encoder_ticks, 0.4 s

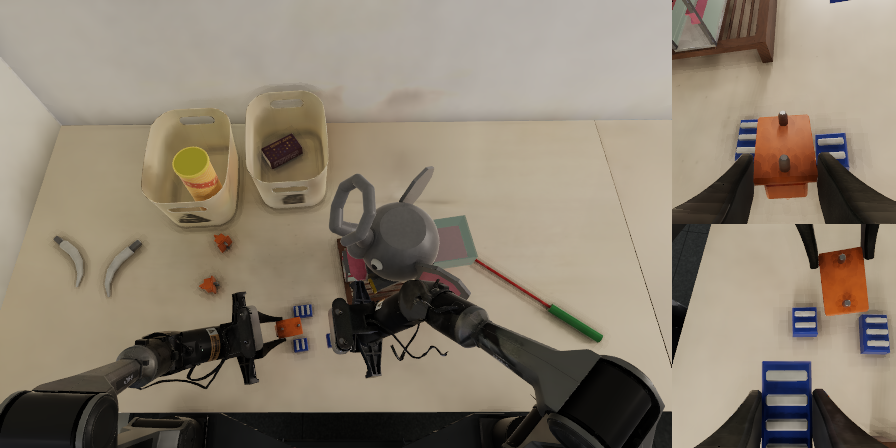R joints 45 91 -48 49 39 -91, 166 7 110, -10 56 -82, 99 15 -2, 25. L joints -4 85 -12 84 -44 -9, 187 133 77, 30 -70 -65, -95 -20 -22, 33. Camera 21 8 915, 42 1 -91, 0 -100 -1
2565,3083,1499,2603,2495,1008,25,2001,3020,1915,3002,1545,1945,33

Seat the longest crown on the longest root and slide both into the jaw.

2565,3084,1498,2605,2495,1008,18,2032,3079,1918,3077,1411,1886,27
